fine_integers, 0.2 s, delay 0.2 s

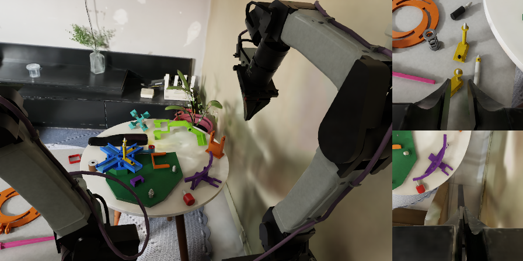R 270 -302 238, 42 0 -91, 1 -100 0, 1. L 185 112 -1, 90 25 -35, 27 -96 -2, 23. Camera -269 -20 560, 80 -24 -55, -21 -97 11
26967,-30153,23804,30678,121,6745,115,18455,11238,-113,-24356,-3139,-16796,2316

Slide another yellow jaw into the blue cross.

26963,-30156,23828,30669,139,6734,196,19586,11729,-1489,-24276,-3321,-16865,2288
